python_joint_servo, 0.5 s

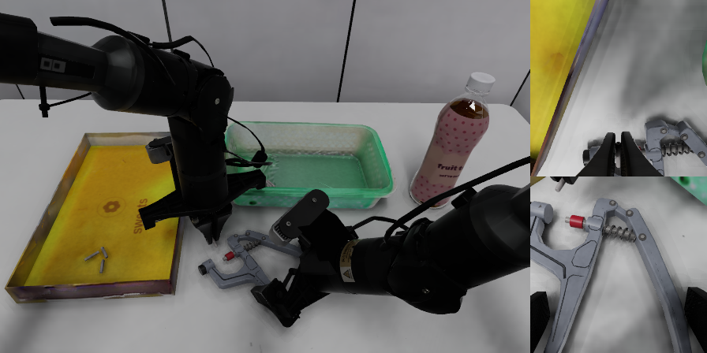R joints 40 114 -38 -16 -24 7, 289 -29 16, 44 54 -72, 77 -64 -1, 98. L joints -36 120 -84 1 58 -64, 329 76 43, -2 0 -100, 47 -88 -1, 3. Camera 15 2 445, 73 0 -68, 1 -100 1
right.servo_j([0.700, 1.986, -0.655, -0.284, -0.427, 0.123])
right.gripper.move(0.098)
left.servo_j([-0.625, 2.093, -1.470, 0.022, 1.021, -1.121])
left.gripper.move(0.003)

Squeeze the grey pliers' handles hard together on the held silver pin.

right.gripper.move(0.099)
left.servo_j([-0.645, 2.124, -1.428, 0.033, 0.955, -1.132])
left.gripper.move(0.000)
